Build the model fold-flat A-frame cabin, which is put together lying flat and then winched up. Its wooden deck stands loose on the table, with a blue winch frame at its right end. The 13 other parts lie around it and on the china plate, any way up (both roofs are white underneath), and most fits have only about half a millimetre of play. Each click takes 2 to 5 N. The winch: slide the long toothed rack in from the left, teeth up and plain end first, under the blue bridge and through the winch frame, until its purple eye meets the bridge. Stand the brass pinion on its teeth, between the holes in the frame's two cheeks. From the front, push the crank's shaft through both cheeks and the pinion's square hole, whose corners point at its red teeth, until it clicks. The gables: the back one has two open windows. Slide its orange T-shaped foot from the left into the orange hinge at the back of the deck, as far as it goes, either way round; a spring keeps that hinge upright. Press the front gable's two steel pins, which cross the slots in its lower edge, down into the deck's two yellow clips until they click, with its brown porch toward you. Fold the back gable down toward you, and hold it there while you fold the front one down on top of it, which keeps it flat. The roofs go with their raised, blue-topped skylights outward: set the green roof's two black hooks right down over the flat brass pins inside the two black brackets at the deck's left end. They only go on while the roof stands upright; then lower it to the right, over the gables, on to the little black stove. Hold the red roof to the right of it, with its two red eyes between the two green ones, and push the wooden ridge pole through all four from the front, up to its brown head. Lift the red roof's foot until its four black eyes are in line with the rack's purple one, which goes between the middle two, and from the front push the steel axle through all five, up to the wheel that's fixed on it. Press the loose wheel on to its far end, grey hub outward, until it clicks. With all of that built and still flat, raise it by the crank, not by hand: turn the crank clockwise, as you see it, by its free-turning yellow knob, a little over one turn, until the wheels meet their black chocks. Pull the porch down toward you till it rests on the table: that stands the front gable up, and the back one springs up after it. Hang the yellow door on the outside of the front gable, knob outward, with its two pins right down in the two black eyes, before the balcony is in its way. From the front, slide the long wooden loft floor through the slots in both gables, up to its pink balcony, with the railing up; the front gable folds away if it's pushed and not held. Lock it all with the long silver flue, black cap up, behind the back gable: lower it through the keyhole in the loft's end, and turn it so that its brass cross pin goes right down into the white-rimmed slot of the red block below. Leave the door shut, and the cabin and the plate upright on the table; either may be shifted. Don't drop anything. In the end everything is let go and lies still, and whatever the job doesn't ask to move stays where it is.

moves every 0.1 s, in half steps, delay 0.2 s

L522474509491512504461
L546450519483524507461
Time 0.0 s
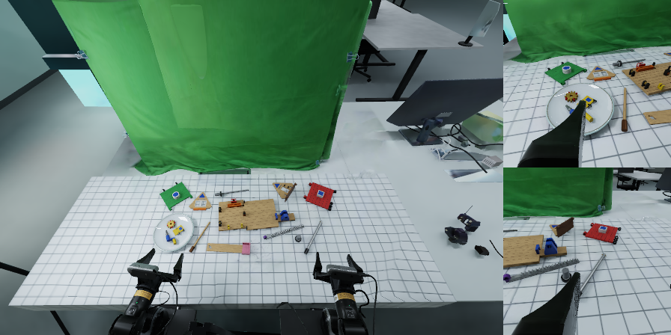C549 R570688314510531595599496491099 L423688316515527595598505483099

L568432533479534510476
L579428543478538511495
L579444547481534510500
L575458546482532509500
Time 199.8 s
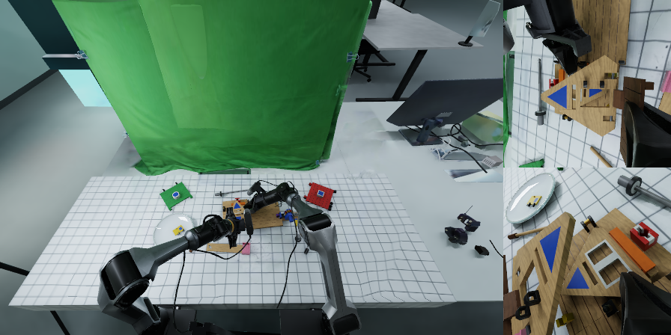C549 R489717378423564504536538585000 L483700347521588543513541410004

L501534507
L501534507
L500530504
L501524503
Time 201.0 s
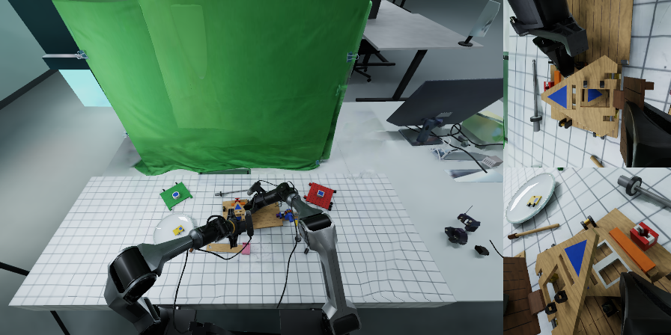C549 R489717378423564504536538585000 L484706348521588543511542410004

hold
L500502500
L498504499
L499506497
L499508497500502500497
L501504498
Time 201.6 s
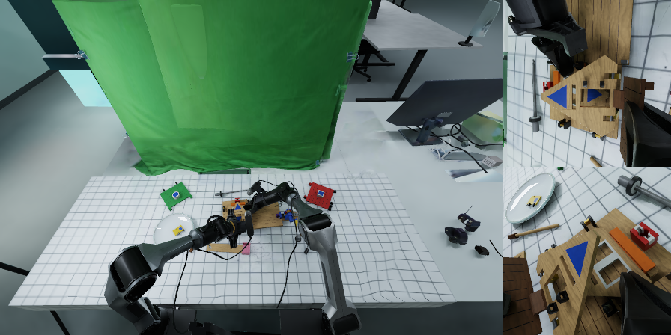C549 R489717378423564504536538585000 L483707348521588543511542410004

hold
hold
hold
L500504500
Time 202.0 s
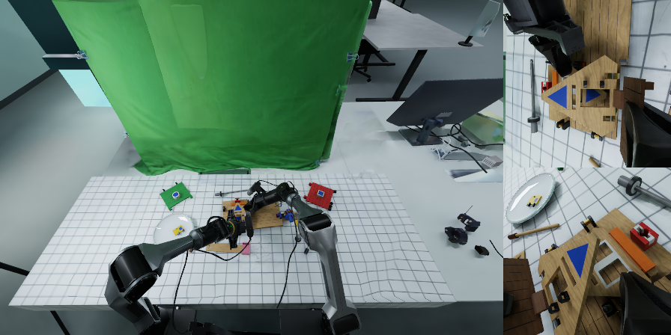C549 R489717378423564504536538585000 L483708348521588543511542410004

L501506498
L501508498
L501508498
L501508498
L500508500
L498510499
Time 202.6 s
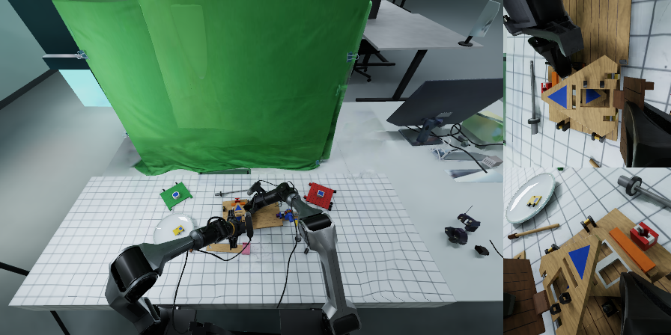C549 R489717378423564504536538585000 L484708348522587544510542410004

L498510499
L498512499
L496512498
L496510498
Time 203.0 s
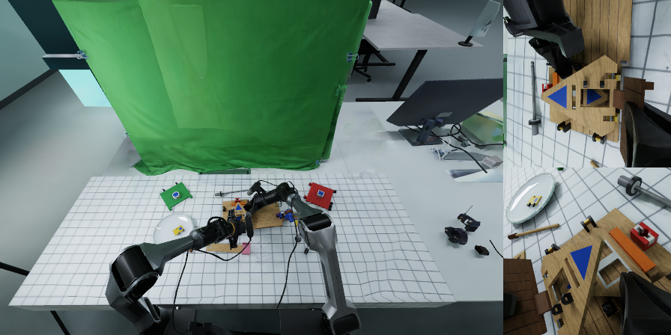C549 R489717378423564504536538585000 L484708349522587544510543410004

L496510498
L496510498
L496510498
L496510498
L496510498
L496510498
L496508498
L496508498
L496508498
L496508498
L496508498
L496508498
L496508498
L496508498
L496508498
L496502498
L496496495
L496494495
L493492496
L495496497
L495498497
L495500497
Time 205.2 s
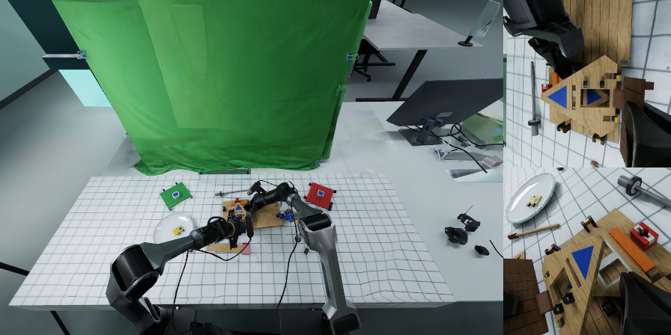C549 R489717378423564504536538585000 L484709349522587544510543410004

L495504497
L495506497
L495508497
L496508495
L496508495
L496508495
L496508495
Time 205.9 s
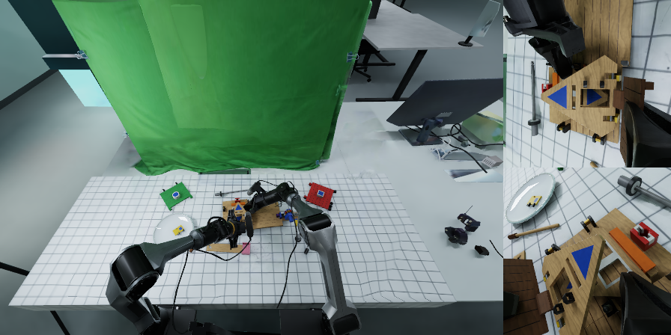C549 R489717378423564504536538585000 L484709349523587544511543410004

L496508495
L496508495
L496508495
L496508495
L496508495
L496508495
L496508495
L496508495
L496508495
L492502494
L490494493
L491494495
L491494495
L494494495
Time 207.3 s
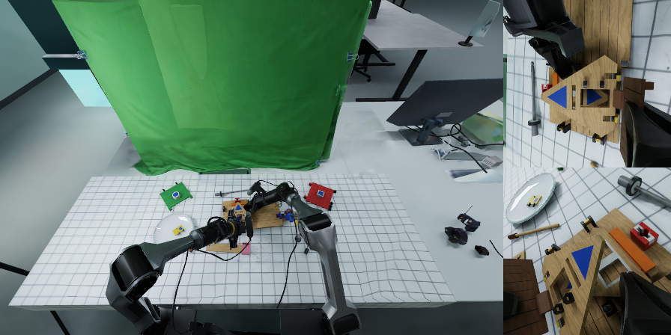C549 R489717378423564504536538585000 L484709349523587544510543410004

L497496494
L497496492
L497496492
L496496491
L493496492
L490496493
L488498496
L491498495
L495498493
L496498495
L495498497
L494498495
L495498493
L496502491
L496504491
L495506493
L491510495
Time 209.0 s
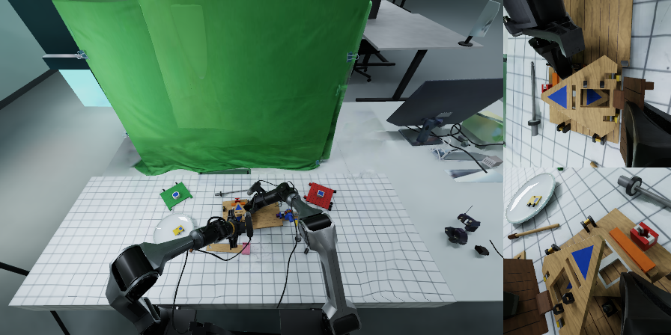C549 R489717378423564504536538585000 L484709349523587544511543410004

L491510495
L492508494
L494508495
L494508495
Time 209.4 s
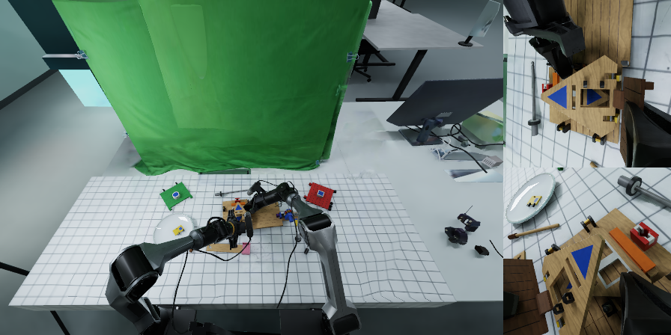C549 R489717378423564504536538585000 L484709349523587544511543410004

L494508495
L492508494
L494508495
L494508495
L494508495
L494508495
L494508495
L494508495
L494508495
L490502493
L487494491
L488494494
L488494496
L492494494
L497496494
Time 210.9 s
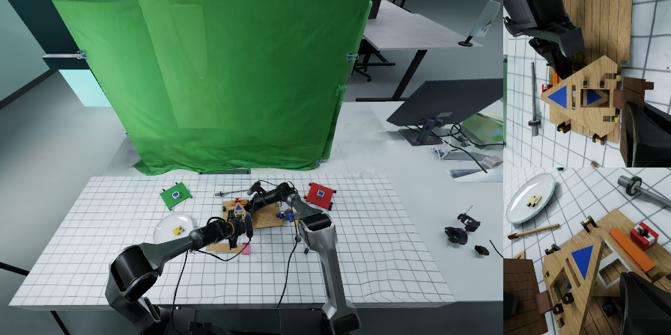C549 R489717378423564504536538585000 L484709349523587544510543410004

L497496492
L497496489
L496496491
L494496490
L491496491
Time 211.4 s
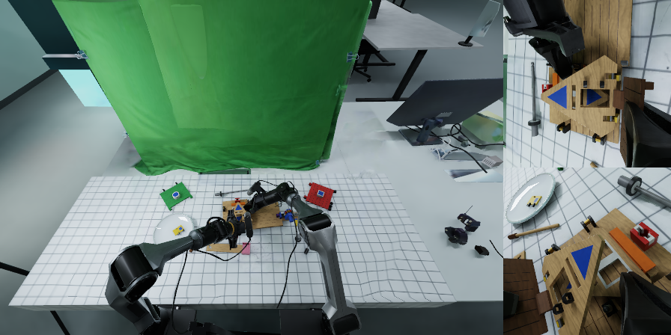C549 R489717378423564504536538585000 L484709349523587544510543410004

L488498494
L490498493
L493498492
L494498495
L493498496
L491498495
L493500492
L494500490
L495504488
L493506492
L489510494
L489510494
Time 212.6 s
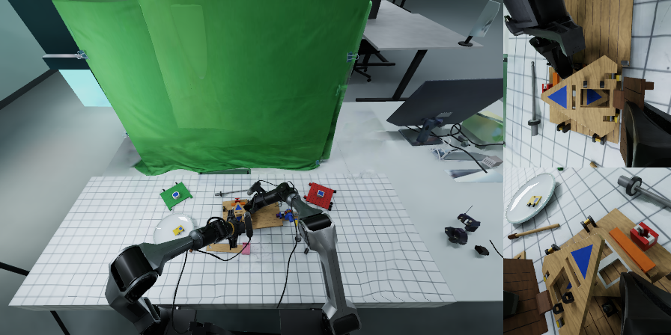C549 R489717378423564504536538585000 L484709349523587544511543410004

L492508494
L492508494
L492508494
L493508492
L492508494
L492508494
L492508494
L492508494
L492508494
L492508494
L492508494
L492508494
L492504494
L494500495
L494498495
L496496495
L495492497
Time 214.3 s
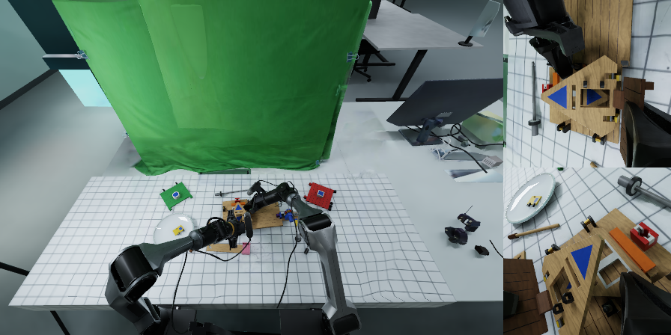C549 R489717378423564504536538585000 L484709349524586545510543410004

L496488498
L496490498
L497490496
L499490497
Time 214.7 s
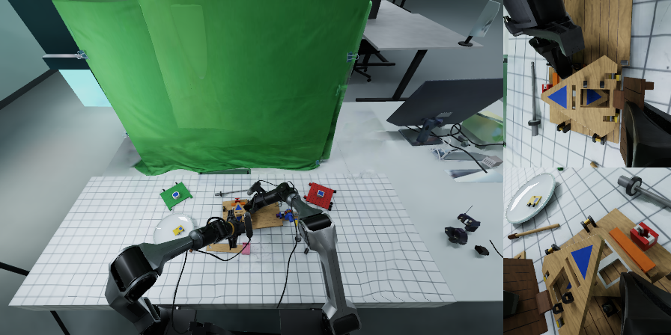C549 R489717378423564504536538585000 L484709349523587544510543410004

L499490497
L498490499
L500490500
L500490500
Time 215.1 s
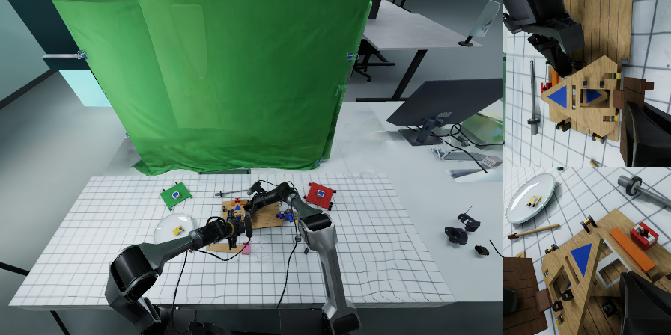C549 R489717378423564504536538585000 L483709349523587544510542410004

L499492502
L499494502
L499494502
L500496500
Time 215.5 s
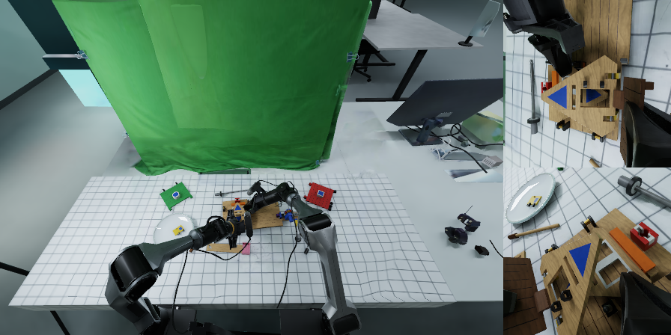C549 R489717378423564504536538585000 L483708349522587543510542410004

L502496501
L502496501
L502496501
hold
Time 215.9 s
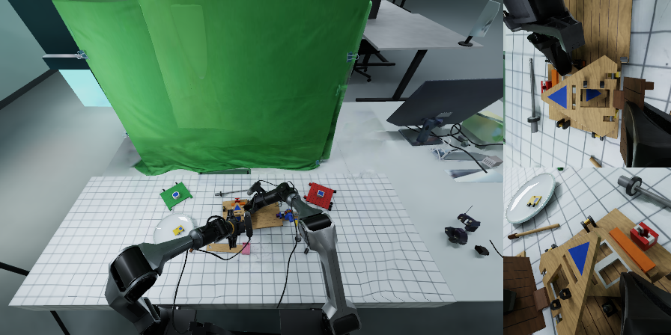C549 R489717378423564504536538585000 L483708349521588543510542410004

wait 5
L504502502
L504504502
L505504503
L505504503
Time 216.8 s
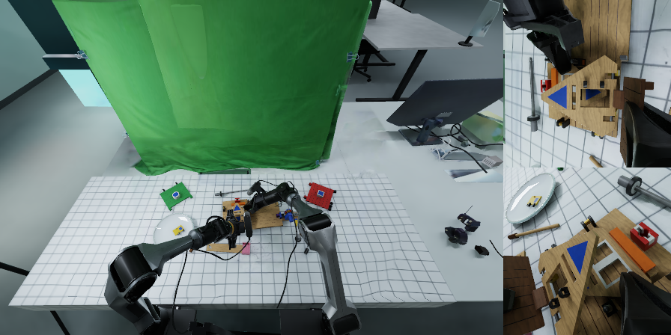C549 R489717378423564504536538585000 L482708348521588543510542410004

L506506501
L508504502
L508504502
L508506502
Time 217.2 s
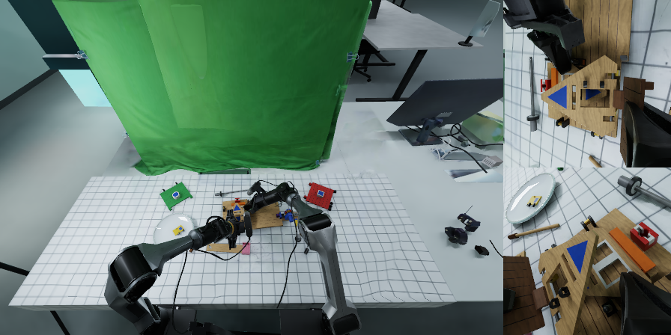C549 R489717378423564504536538585000 L482708348521588543511541410004

L511506501
L511506501
L511506501
L511508501
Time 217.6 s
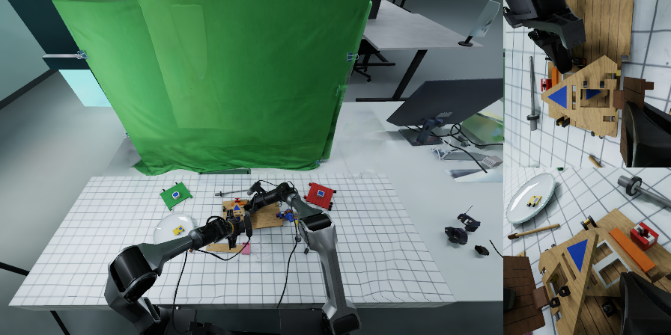C549 R489717378423564504536538585000 L482708348521588543512542410004

L511510501
L509510500
L507508499
L505506498
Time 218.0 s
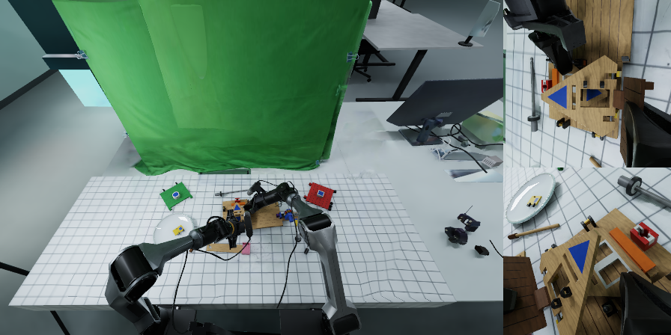C549 R489717378423564504536538585000 L483708349521588544511542410004

L505506498
L504506497
L504506497
L503506499
L503506499
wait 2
L501502498
L500502496
L500502496
L500502496
L499500493
L499500493
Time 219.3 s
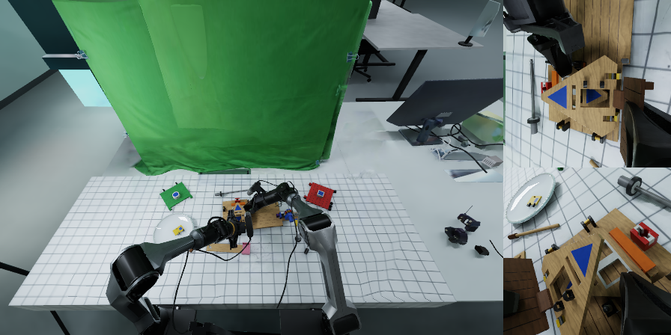C549 R489717378423564504536538585000 L483709349521587544511542410004

L499502493
L499502493
L498502495
L497506496
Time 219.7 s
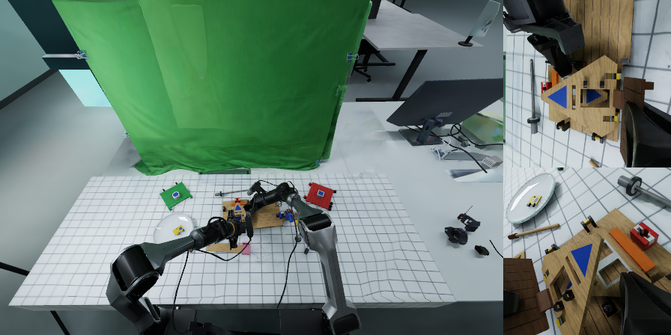C549 R489717378423564504536538585000 L483709349521587544511543410004

L497506496
L496508498
L496508498
L496506498
L496506498
L496508498
L496508498
L496506498
L496506498
L496506498
L496508498
L496508498
L496506498
L496506498
L496508498
L497504496
L498502495
L498500495
L499498493
L499498493
L497498492
L498498490
L498498490
L499498493
L499496493
L499496493
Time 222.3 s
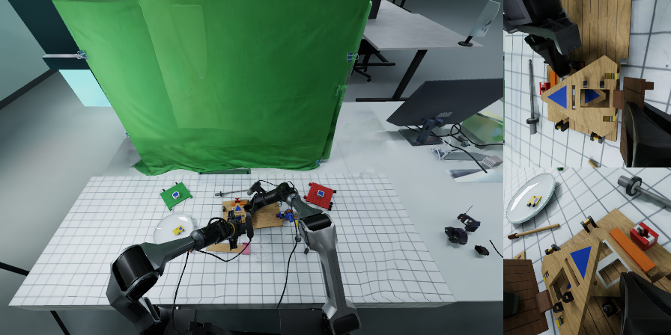C549 R489717378423564504536538585000 L483709348521587544510543410004

L499496493
L498498495
L498498495
L500498496
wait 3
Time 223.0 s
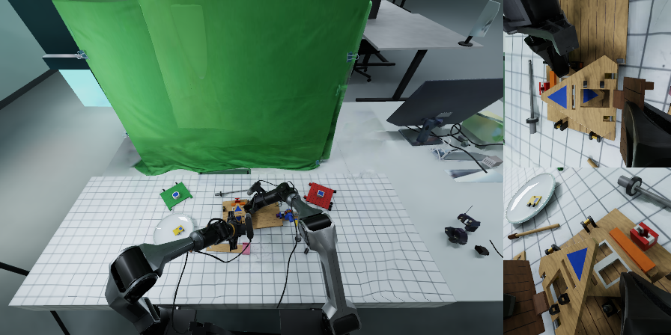C549 R489717378423564504536538585000 L484709347521587544510542410004

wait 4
L498502504
L497506505
L497506505
L496506507
L496506507
L498506508
L498506508
L497506510
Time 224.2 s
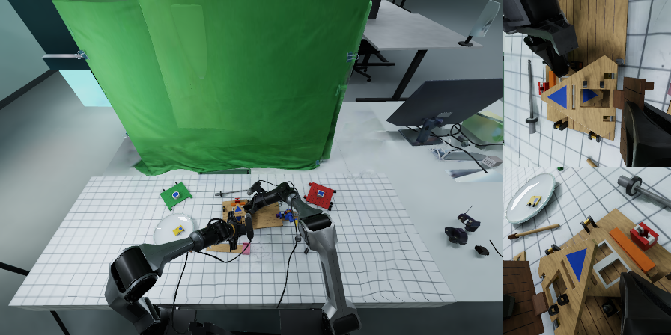C549 R489717378423564504536538585000 L484709347521587543510542410004

L497506510
L497506510
L497506510
L499506511
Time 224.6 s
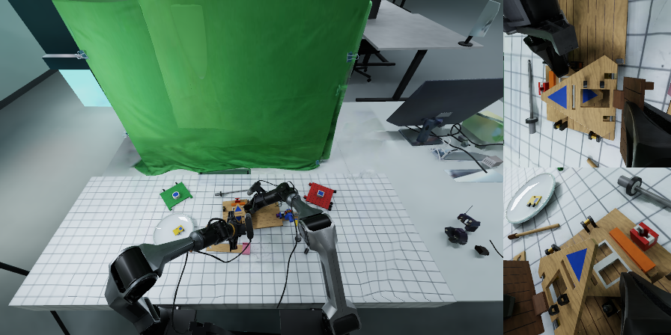C549 R489717378423564504536538585000 L484709347521588543510542410004

L500506509
L501506507
L500506504
L498500504
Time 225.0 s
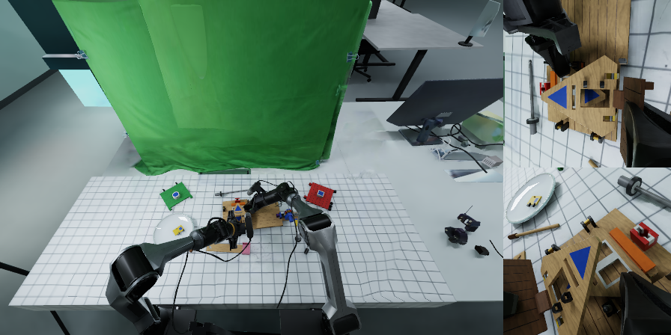C549 R489717378423564504536538585000 L483710348521588543510542410004

L498496504
L499492502
L499494502
L499494502
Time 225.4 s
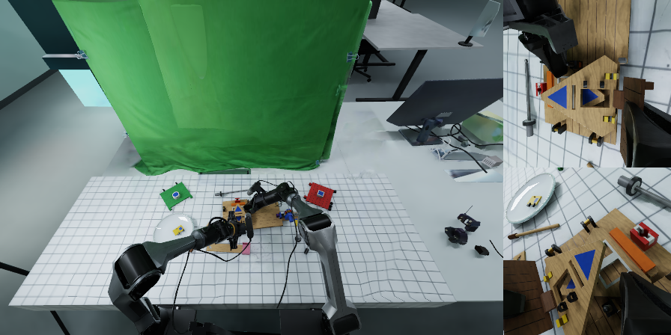C549 R489717378423564504536538585000 L483711348521588543510542410004

L499494502
L499494502
L499494502
L500496500
L500496500
L500496500
L500496500
L500496500
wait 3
L499502502
L499506502
L499506502496500500497
L498506504493498501497
L498502508482500500497
L497496510473498500497
L498494512462500499497
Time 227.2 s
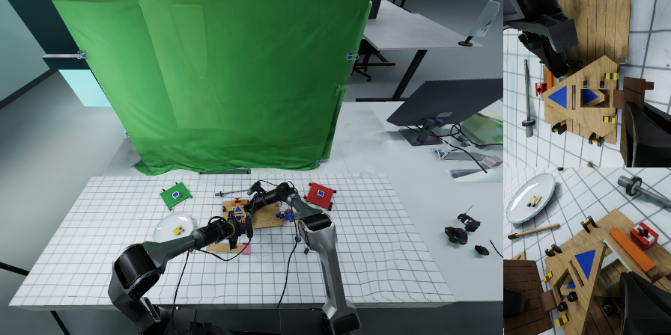C549 R489717378423564504536538585000 L483711349522588541510540409004

L498494512455500495497
L497494514454502494497
L498494512454502494497
L500496509466502496497
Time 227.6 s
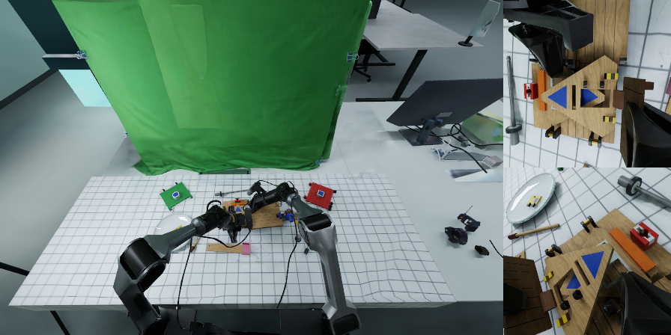C549 R489717378423564504536538585000 L483710350523595523512521403004

L499500506481502497497
L501502503492502498497
hold
hold
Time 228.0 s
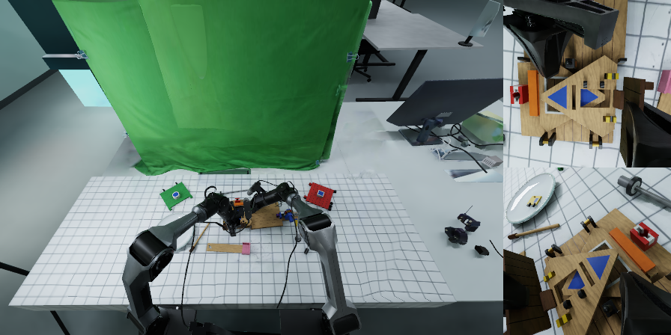C549 R489717378423564504536538585000 L483709352525596507512505401004

hold
hold
hold
hold
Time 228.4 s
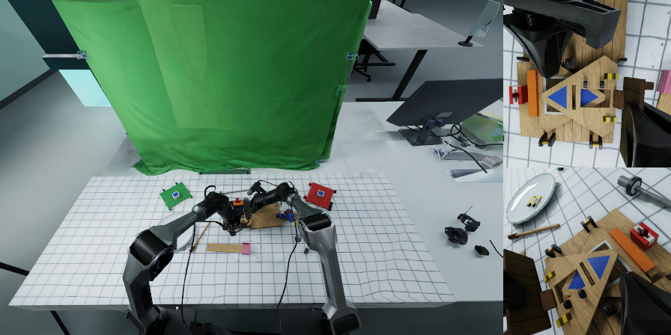C549 R489717378423564504536538585000 L483709352526596506512503401004

hold
hold
L500502500500500500514
L500502500500500500511
L500502500500500500507
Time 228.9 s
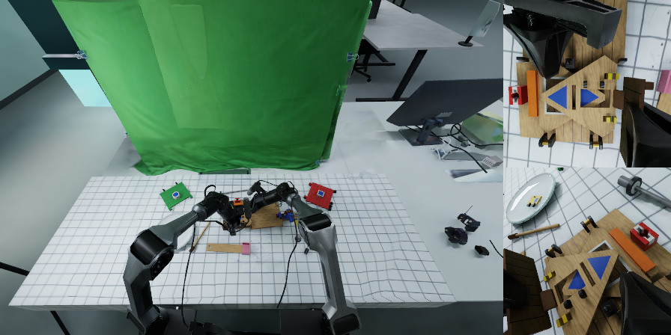C549 R489717378423564504536538585000 L483709352526596506512503401005

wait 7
L495480497
L488462496
L488464496
R502480501 L485452494
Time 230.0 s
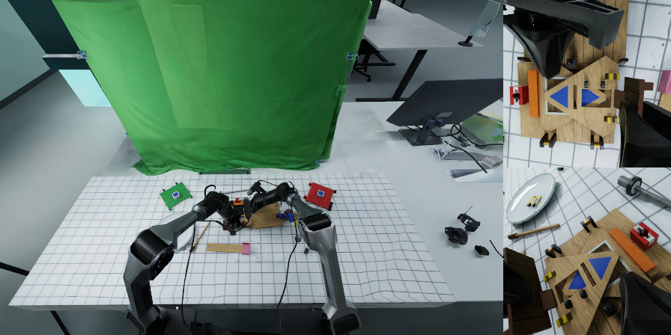C549 R489717378423564504536538585000 L483708352526596506512503401014

R502458501 L483442494
R503454499 L485452494
R503460499 L489468494
R503474499 L491482495
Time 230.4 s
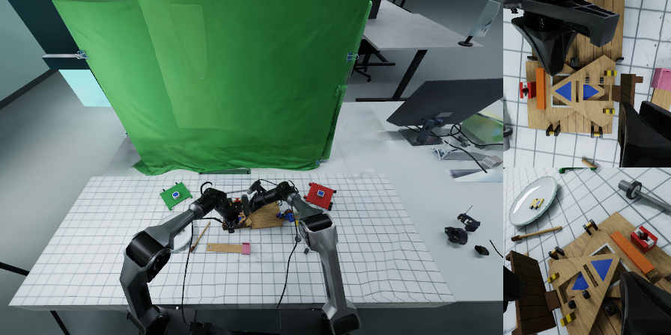C549 R489714378423564504536538585000 L482702352526596506512503401014

R503480499 L493488496
R503480499 L493488496
R502478501 L493486496
R504482502 L494488499
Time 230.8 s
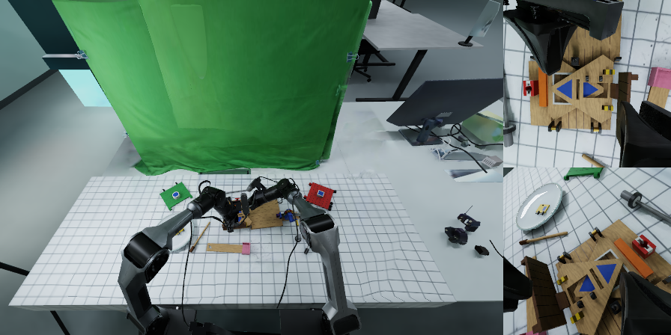C549 R489710378423563504536538585000 L481701352527596506511503401014

R504490502 L496494500
R504494502
R504496502
R504496502
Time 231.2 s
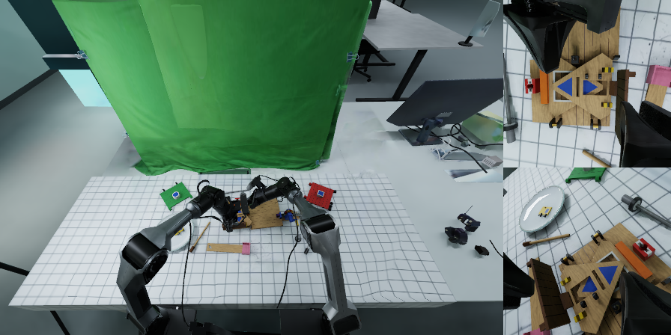C549 R489708378423563504536538585000 L481699352526596506511503401014

R504498502
hold
hold
hold
hold
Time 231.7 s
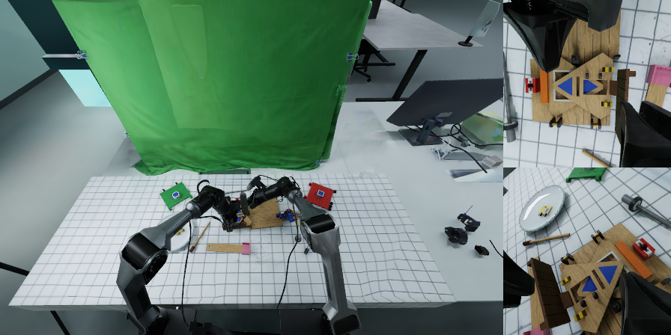C549 R489707378423564504535538585000 L480699352526596506511503401014

hold
L479478514502484501540
L458456530504468502540
L443450540505458503535
L439454540504454502515
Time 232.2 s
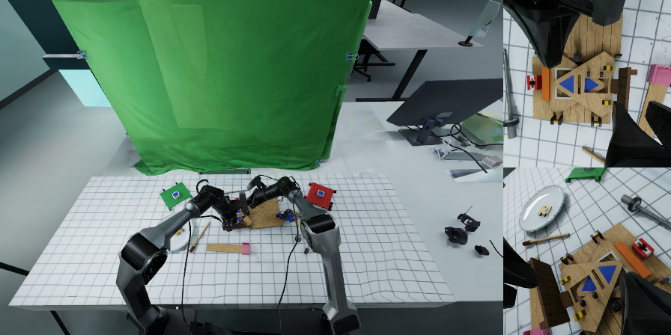C549 R489707378423564504536538585000 L479698353525596508516504401039

L440466539504454502505
L441474537502454501500
L441480537504454500500
L442482538504454500500
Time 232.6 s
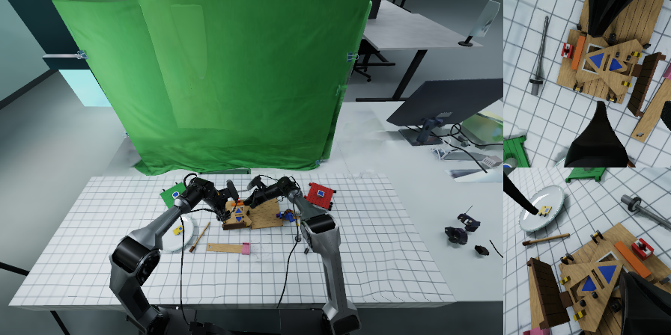C549 R489707378423564504536538585000 L469690360521596516541506409063

L442486538505454498500
L442490538505454498500
L441494537508454497500
L441496540508454497500
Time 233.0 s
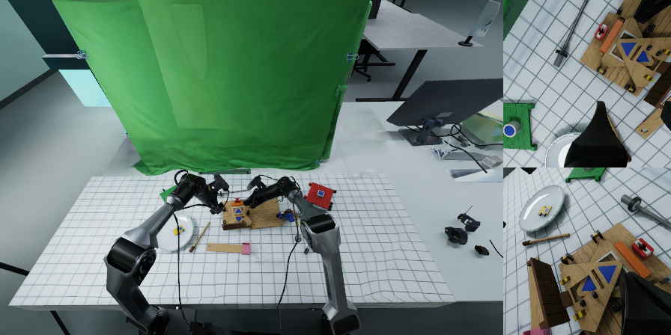C549 R489707378423564504536538585000 L459687365515596522563508423063

L441500540511454497500
L440506539510454498500
L439510540511454497500
L439512540511454497500
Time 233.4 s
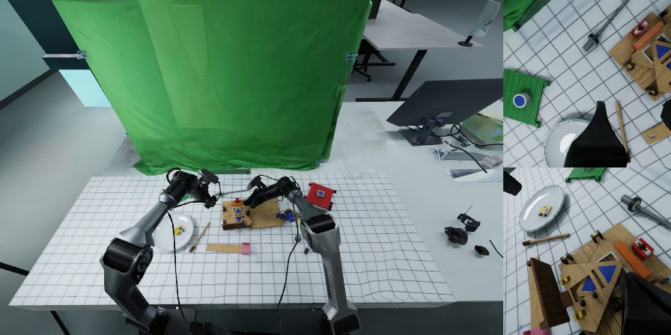C549 R489707378423564504536538585000 L449686371509595529581509443063

L437516539510454494500
L437520539510456494500
L435528539509456496500
L435534539511456497500
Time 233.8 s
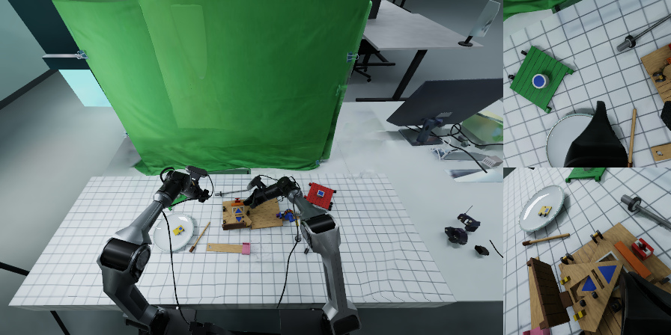C549 R489707378423564504536538585000 L438687377502593536594510467063

L433542538511456497500
L431544538512456495500
L428548539512456495500
L428552539513458493500
